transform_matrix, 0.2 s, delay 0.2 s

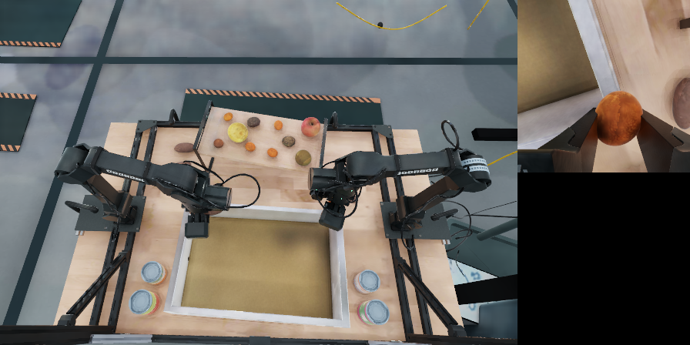R 3 -210 146, -2 4 -100, 93 -36 -3, 23. L -18 180 145, 11 -3 -99, 99 6 11, 39. Camera -321 7 1013, 45 1 -89, 2 -100 0
right matrix: 0.360 0.933 -0.016 0.003 0.932 -0.359 0.042 -0.210 0.034 -0.030 -0.999 0.146; gripper: 0.023
left matrix: -0.057 0.992 0.108 -0.018 0.998 0.061 -0.026 0.180 -0.033 0.106 -0.994 0.145; gripper: 0.039

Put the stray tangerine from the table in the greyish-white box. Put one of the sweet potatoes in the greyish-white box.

right matrix: 0.304 0.952 0.046 -0.098 0.951 -0.306 0.043 -0.159 0.055 0.031 -0.998 0.100; gripper: 0.016
left matrix: -0.134 0.957 0.258 -0.059 0.989 0.146 -0.026 0.155 -0.062 0.251 -0.966 0.083; gripper: 0.032
